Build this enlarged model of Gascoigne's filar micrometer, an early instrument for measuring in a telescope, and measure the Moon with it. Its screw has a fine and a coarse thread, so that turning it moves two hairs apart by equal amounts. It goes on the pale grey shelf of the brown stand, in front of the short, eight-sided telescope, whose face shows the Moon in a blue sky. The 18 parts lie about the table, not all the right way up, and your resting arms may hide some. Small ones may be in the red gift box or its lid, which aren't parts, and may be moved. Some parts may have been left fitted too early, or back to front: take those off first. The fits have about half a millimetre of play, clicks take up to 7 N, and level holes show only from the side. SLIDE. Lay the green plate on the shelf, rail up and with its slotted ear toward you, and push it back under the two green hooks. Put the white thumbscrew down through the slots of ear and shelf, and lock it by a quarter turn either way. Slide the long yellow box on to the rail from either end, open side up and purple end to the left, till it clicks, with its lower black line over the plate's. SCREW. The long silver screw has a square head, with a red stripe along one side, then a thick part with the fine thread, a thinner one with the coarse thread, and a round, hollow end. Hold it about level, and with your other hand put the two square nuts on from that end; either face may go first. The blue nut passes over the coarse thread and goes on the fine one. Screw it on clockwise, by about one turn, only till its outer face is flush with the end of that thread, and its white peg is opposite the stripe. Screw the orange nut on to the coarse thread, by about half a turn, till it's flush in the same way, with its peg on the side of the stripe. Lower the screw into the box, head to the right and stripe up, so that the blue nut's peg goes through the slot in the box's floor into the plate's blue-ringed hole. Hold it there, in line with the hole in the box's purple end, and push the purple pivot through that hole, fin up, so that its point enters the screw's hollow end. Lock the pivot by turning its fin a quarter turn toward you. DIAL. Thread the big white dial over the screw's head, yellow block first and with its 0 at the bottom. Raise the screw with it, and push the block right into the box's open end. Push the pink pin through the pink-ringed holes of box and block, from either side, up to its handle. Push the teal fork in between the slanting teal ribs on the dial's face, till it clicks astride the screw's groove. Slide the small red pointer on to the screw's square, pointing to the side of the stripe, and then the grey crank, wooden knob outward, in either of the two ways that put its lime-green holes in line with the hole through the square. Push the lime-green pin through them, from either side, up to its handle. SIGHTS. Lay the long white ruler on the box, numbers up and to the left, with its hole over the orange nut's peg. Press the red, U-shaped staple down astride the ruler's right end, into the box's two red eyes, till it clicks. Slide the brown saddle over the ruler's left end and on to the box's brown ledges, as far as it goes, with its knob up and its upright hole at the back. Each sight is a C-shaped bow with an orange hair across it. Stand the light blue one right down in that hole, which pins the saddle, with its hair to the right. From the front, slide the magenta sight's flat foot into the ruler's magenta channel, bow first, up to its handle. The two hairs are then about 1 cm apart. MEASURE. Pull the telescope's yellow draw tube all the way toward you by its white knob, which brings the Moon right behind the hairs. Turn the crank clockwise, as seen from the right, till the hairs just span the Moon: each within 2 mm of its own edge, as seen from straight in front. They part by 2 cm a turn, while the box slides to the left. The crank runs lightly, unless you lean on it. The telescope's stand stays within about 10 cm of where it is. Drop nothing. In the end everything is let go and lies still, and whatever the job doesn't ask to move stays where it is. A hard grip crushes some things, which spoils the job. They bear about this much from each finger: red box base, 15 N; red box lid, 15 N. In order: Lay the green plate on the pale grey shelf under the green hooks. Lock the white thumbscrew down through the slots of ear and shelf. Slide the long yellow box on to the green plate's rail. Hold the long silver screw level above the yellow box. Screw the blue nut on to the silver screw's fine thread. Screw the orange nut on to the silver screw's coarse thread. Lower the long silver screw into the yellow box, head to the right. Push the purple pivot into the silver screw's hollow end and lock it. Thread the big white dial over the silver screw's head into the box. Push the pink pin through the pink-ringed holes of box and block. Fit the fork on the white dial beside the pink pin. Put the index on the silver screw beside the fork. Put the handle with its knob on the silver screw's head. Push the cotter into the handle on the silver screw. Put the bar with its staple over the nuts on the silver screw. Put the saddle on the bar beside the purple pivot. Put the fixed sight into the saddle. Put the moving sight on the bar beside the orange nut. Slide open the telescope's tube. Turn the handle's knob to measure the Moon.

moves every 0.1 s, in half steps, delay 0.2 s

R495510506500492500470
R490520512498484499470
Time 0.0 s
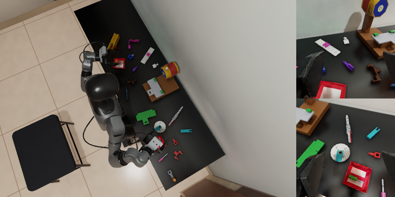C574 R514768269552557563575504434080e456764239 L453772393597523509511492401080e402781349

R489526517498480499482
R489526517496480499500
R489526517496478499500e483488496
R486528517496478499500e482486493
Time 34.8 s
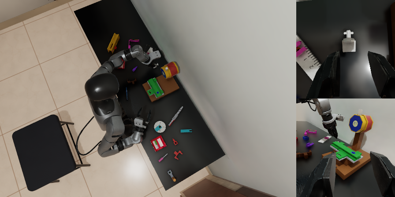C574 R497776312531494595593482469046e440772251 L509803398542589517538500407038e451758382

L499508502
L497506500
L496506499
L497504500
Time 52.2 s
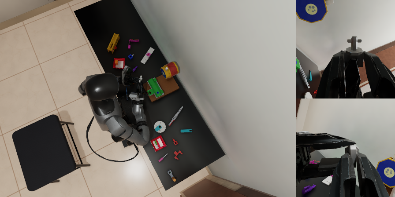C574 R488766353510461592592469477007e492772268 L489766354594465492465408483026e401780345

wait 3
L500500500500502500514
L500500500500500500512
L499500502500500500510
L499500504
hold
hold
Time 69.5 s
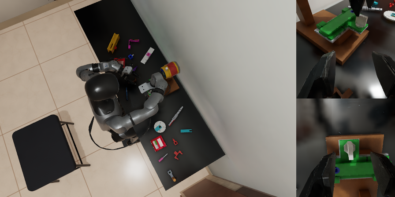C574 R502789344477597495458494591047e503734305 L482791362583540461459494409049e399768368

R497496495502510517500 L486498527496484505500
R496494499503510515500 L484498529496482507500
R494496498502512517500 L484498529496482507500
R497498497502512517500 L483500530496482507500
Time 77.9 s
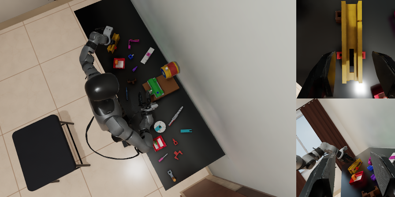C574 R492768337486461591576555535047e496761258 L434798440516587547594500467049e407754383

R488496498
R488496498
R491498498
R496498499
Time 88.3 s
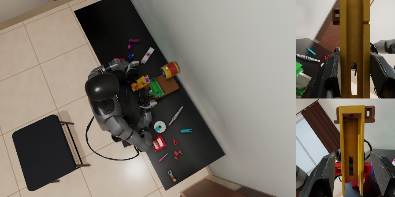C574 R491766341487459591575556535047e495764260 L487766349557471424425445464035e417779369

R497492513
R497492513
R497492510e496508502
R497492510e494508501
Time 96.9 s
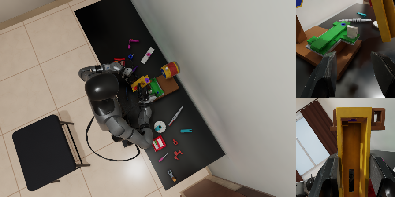C574 R490763348487460591575555536035e496765264 L485790356582524448447500415045e402772367

hold
hold
R507508495491496492490
R514514489481492485490
R518518484478492482490
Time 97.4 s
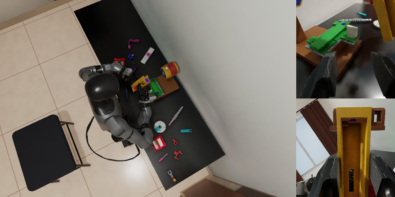C574 R490763348486460591576555536035e497765263 L485790356582524448446500416045e402772367

R518520484475492483490
R520522482474490481490
R521522484475492483490
R522522482475492483490
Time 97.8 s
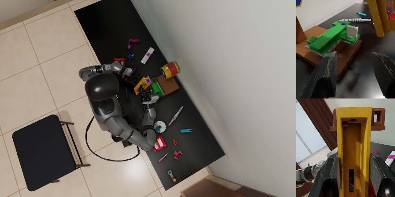C574 R493765345477474594580550533035e500758261 L485790356582524448446500416045e402772367

R525524482474492481490
R530524483474494481490e501472486
R528524482474494481490e500476487
R531522481474494479490
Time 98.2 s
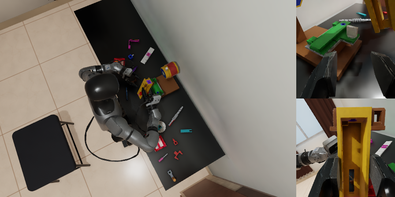C574 R496768343469490595583545532035e502751259 L485790356582524448446500416045e402772367

R531520481476496478490
R532518482476496478490
R535520479475494477490
R535520479475496480490
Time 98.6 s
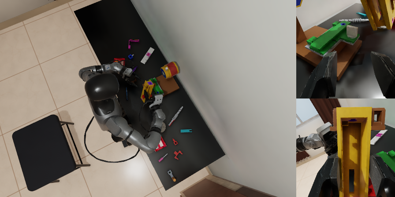C574 R499771340463507593586540531035e502747258 L485790356582524448446500416045e402772367

R535524477472496480490
R537524476474496479490
R538520479475498480490
R539522478475498480490
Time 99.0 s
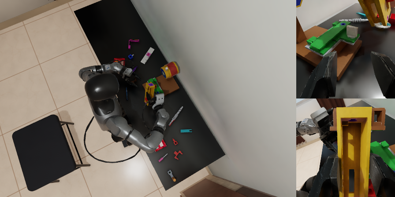C574 R502774337459524588589533532035e503742258 L485790356582524448446500416045e402772367

R540520476472498477490
R540518476475498477490
R540520476475500477490
R543520476475498477490
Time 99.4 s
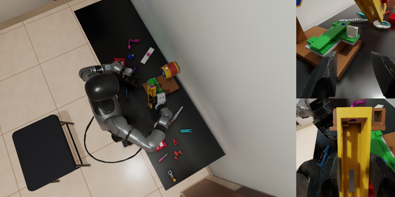C574 R505777334458541581591526533035e504738259 L485790356582524448446500416045e402772367

R542518477476500478490
R543518476476500478490
R540518476474498479490
R540516479476498478490
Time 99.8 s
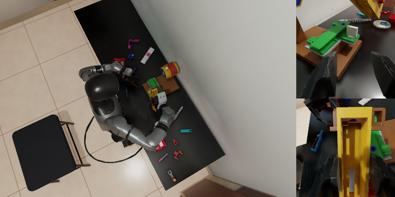C574 R509780331460558571592519535035e505735261 L485790356582524448446500416045e402772367

R542516477475500477490
R543518476475500477490
R542516477476500478490e504498511
R542516477476500478490e504500511
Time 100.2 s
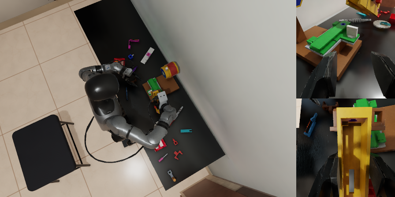C574 R513783328464570561591514538035e506733263 L485790356582524448446500416045e402772367

R543510479479500478490
R544508481479500478490
R538504485484502482490
R535506485485504483490
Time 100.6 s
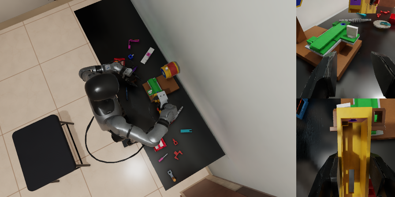C574 R516786325469582549590509542035e507733265 L485790356582524448446500416045e402772367

R535506482485504483490
R535506485485502483490
R533506485487502484490
R533504485489504486490
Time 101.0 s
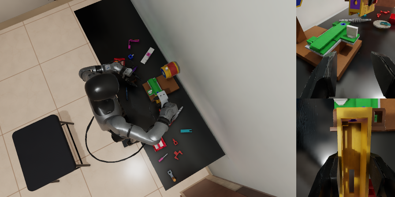C574 R519787323475588541589505544035e507731267 L485790356582524448446500416045e402772367

R531502487492506488490
R528502494493506489490
R526502500496508492490
R527502502496508492490
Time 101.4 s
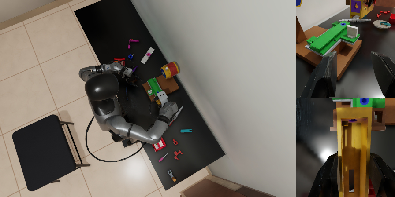C574 R520789322478591535588504547035e508731269 L485790356582524448446500416045e402772367

R527500502496508492490
R529500503498508490490
R529500503498508490490
R529502503498508490490
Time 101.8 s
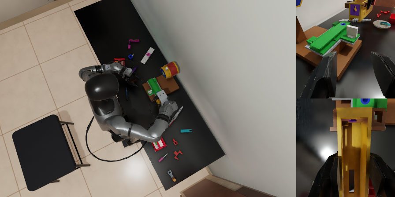C574 R520790323478592532588504548035e508732271 L485790356582524448446500416045e402772367

R527502502498508490490
R529500503498508490490
R529500503498508490490
R529500503498508490490
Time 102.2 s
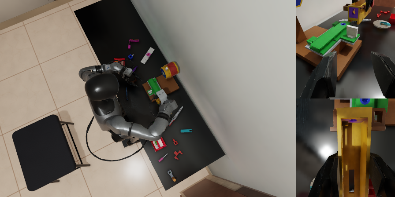C574 R520792324479593530587504549035e509732272 L485790356582524448446500416045e402772367

R529500503498508490490
R527496502499508492490
R526494500501508493490
R524492499501508493490
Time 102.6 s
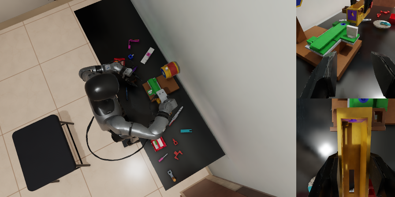C574 R521793324481594528587503549035e509733274 L485790356582524448446500416045e402772367

R523492501501508493490
R523492501501508493490
R524492499502508494490
R520494498501506496490
R513496497
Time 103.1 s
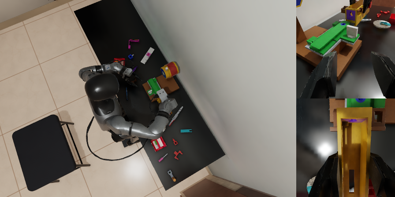C574 R522793324483594528588502548035e509732274 L485790356582524448446500416045e402772367

R507496498
hold
hold
hold
